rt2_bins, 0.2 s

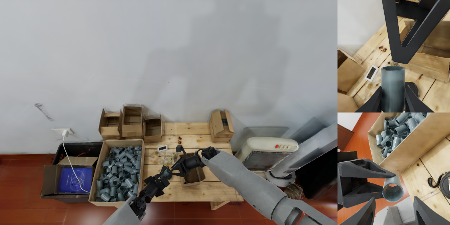R 433 35 224, -16 84 -52, 66 -30 -69, 46. L 414 80 202, 74 -52 -43, -67 -62 -39, 26. Base. Camera 159 60 1084, 60 -1 -80, 0 -100 1

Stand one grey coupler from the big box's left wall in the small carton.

0 125 138 122 128 128 128 126 128 128 128 128 128 128 201 128 128 128
